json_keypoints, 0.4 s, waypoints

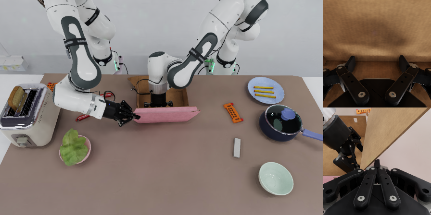R 557 -131 129, -7 84 -54, 100 7 -1, 0. L 495 -34 5, 42 3 -91, -8 100 0, 88. Camera 1052 -32 900, -58 1 -81, 0 100 2
{"right": {"points": [565.0, -231.7, 193.7, 547.0, -132.0, 128.6, 566.9, -130.5, 128.5]}, "left": {"points": [444.5, -37.6, 113.9, 490.4, 19.6, 4.7, 498.6, -87.7, 5.1]}}

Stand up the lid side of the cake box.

{"right": {"points": [558.6, -230.2, 201.9, 540.3, -130.0, 137.8, 560.3, -128.4, 137.7]}, "left": {"points": [443.1, -37.4, 94.6, 487.4, 20.4, -14.9, 496.0, -86.8, -15.2]}}
